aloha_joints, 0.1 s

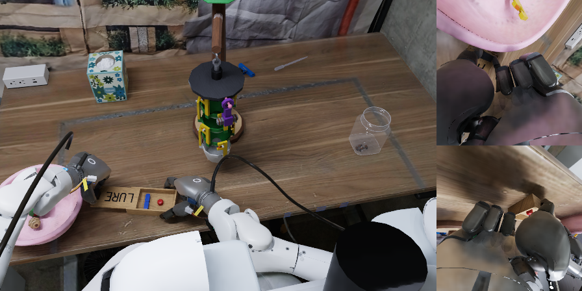R joints -54 -9 -63 -102 -59 -47 11, 398 203 10, 10 41 -91, -97 24 0, 69, tips -89 -112 234, -89 -199 235, -35 -137 137, -14 -139 133, 0 -145 126. L joints 74 67 -4 -100 54 -29 -14, 448 399 40, 10 36 -93, 97 -26 0, 21, tips -78 143 214, -77 175 215, -43 145 119, -22 148 117, -5 154 112. Camera -173 166 968, 61 -11 -78, -17 -99 0
[1.286, 1.170, -0.062, -1.747, 0.942, -0.501, -0.251, 0.21, -0.078, 0.143, 0.214, -0.077, 0.175, 0.215, -0.043, 0.145, 0.119, -0.022, 0.148, 0.117, -0.005, 0.154, 0.112, -0.934, -0.148, -1.107, -1.789, -1.024, -0.828, 0.191, 0.73, -0.089, -0.112, 0.234, -0.089, -0.199, 0.235, -0.035, -0.137, 0.137, -0.014, -0.139, 0.133, 0.000, -0.145, 0.126]

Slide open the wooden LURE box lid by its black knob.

[1.272, 1.172, -0.058, -1.725, 0.944, -0.511, -0.245, 0.00, -0.078, 0.143, 0.214, -0.077, 0.174, 0.214, -0.043, 0.145, 0.119, -0.022, 0.148, 0.118, -0.005, 0.154, 0.112, -0.934, -0.148, -1.107, -1.789, -1.024, -0.828, 0.191, 0.53, -0.089, -0.112, 0.234, -0.089, -0.199, 0.235, -0.035, -0.137, 0.137, -0.014, -0.139, 0.133, 0.000, -0.145, 0.126]
